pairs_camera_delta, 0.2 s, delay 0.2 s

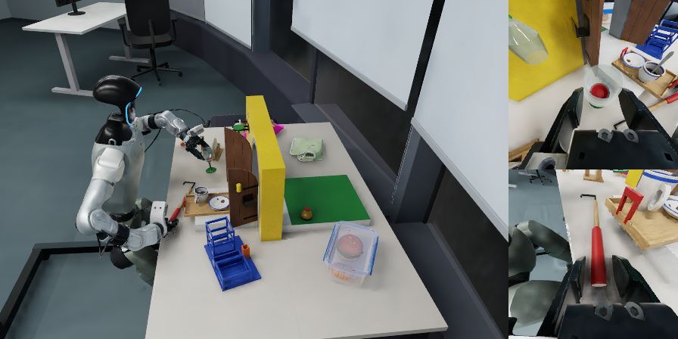R -294 183 1312, 22 -14 97, 97 5 -22, 35. L -186 -54 1459, 72 68 -14, -56 46 -69, 47. Camera 909, 0 -82 -57

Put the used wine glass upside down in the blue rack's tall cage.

R: position x=-4 y=-1 z=+3 rotation rx=-0.4 ry=-0.9 rz=-1.1 grip=+1 | L: position x=+0 y=+0 z=+0 rotation rx=+0.1 ry=+0.0 rz=-0.1 grip=-44
